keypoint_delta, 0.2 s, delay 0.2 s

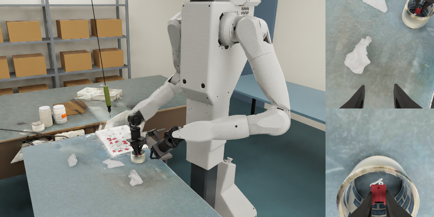R -149 837 1516, 9 99 -14, -87 1 -50, 16. L -45 722 1282, -52 75 42, 64 1 77, 34. Base. Head -55 55. Camera 882, 0 34 94, 100 0 0

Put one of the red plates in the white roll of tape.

R500515501516500509489501493 L500500500503500504497500497 B500500500
